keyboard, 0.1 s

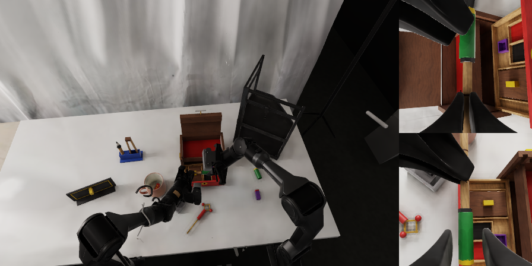R 28 899 436, -51 86 1, -8 -6 100, 30. L -47 912 424, 40 41 82, -1 89 -45, 8. Camera 1057, -1 82 57, 100 1 0

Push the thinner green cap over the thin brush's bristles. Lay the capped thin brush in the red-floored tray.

R> d10 r1 w4 k1 e3 l1 L> x8
